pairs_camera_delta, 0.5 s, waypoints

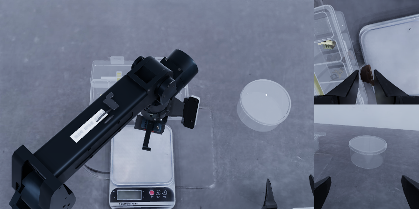R 276 165 807, -8 -77 64, 100 -7 4, 88. L -12 32 876, -4 30 95, -21 93 -30, 17. Camera 892, 4 -46 -89

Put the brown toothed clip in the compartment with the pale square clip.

R: position x=+0 y=+0 z=+0 rotation rx=+0.0 ry=-0.1 rz=+0.0 grip=+1 | L: position x=+25 y=-52 z=+34 rotation rx=+18.9 ry=-2.6 rz=-10.4 grip=-5
